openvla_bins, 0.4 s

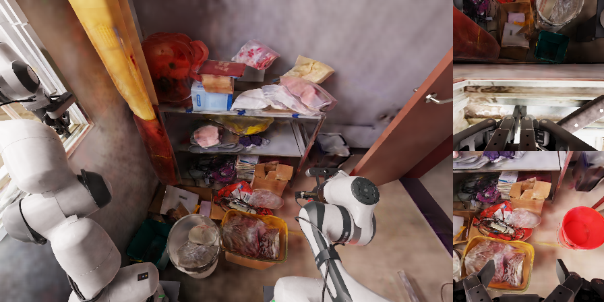R 352 193 811, 2 26 96, 100 3 -3, 89. L -665 -67 800, 2 67 74, -4 74 -67, 7. Camera 1524, 1 -68 -73

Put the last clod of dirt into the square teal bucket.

128 128 128 128 128 128 255 129 121 116 137 125 130 0
